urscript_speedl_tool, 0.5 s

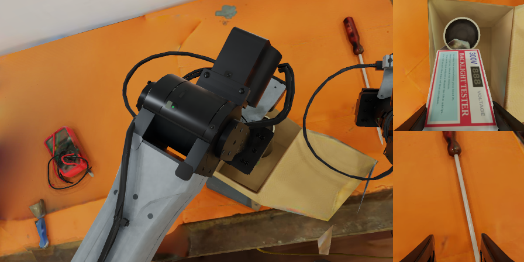R 241 636 272, 6 72 69, 100 1 -10, 39. L -30 474 148, 8 97 24, 81 7 -58, 50. Camera 713, -19 93 32, 98 20 0

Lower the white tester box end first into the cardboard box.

speedl(in_tool([-0.015, 0.030, 0.050, 0.07, 0.10, -0.09]), a=5) # right
rq_move(155) # right
speedl(in_tool([0.001, 0.000, -0.001, 0.00, 0.00, -0.01]), a=5) # left
rq_move(181) # left
